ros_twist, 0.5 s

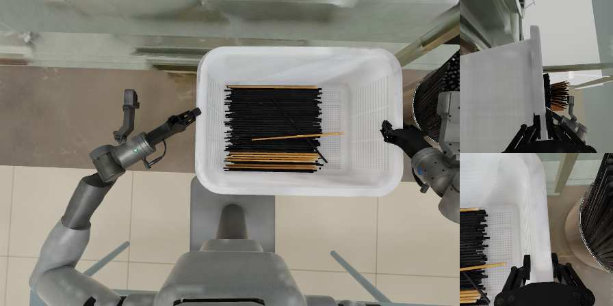R 390 -397 179, 59 0 -81, -1 -100 0, 29. L 417 86 189, 52 -86 -1, 1 0 100, 8. Camera 295 -6 837, 3 2 -100, 1 -100 -2

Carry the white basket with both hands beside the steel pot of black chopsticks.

right_twist: {linear: {x: 0.000, y: -0.024, z: -0.005}, angular: {x: 0.00, y: -0.01, z: -0.03}}
right_gripper: {position: 0.000}
left_twist: {linear: {x: 0.014, y: -0.023, z: -0.005}, angular: {x: 0.00, y: 0.00, z: -0.04}}
left_gripper: {position: 0.000}
